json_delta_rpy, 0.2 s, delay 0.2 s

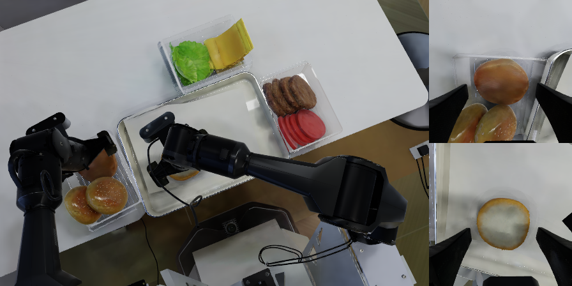R 270 72 52, 7 11 -99, 27 -96 -8, 100. L 341 268 64, 7 3 -100, 18 -98 -2, 100. Camera 162 27 756, 17 -6 -98, -34 -94 0

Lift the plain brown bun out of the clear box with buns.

{"right": {"position": {"x": 0.7, "y": 0.3, "z": -5.1}, "rotation": {"roll": -0.1, "pitch": 0.0, "yaw": -0.1}}, "left": {"position": {"x": 0.2, "y": 0.0, "z": -5.3}, "rotation": {"roll": 0.1, "pitch": 0.1, "yaw": 0.0}}}
